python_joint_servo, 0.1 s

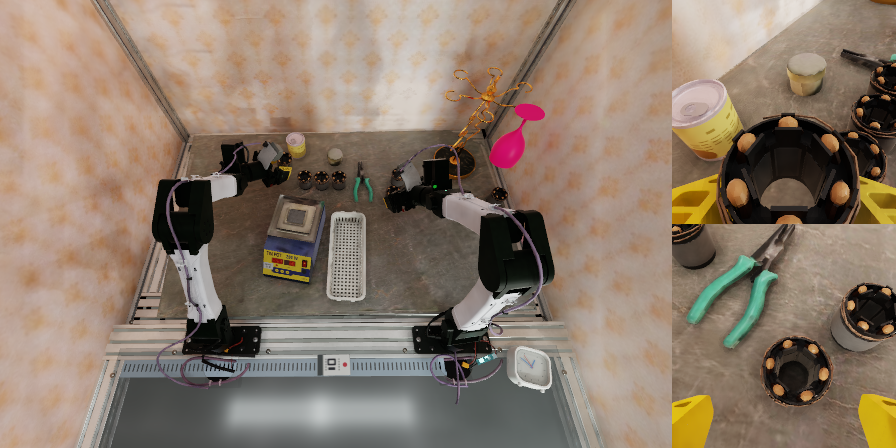R joints 7 99 55 -5 -17 -19, 423 -199 83, 59 38 -71, 54 -84 1, 78. L joints 2 123 75 15 45 31, 531 171 95, 58 -72 -38, -80 -58 -12, 50. Camera -115 3 852, 49 0 -87, 0 -100 0
right.servo_j([0.125, 1.721, 0.965, -0.087, -0.303, -0.332])
right.gripper.move(0.078)
left.servo_j([0.026, 2.149, 1.316, 0.269, 0.780, 0.544])
left.gripper.move(0.050)

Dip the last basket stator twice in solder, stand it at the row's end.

left.servo_j([0.040, 2.201, 1.297, 0.461, 0.895, 0.460])
left.gripper.move(0.009)
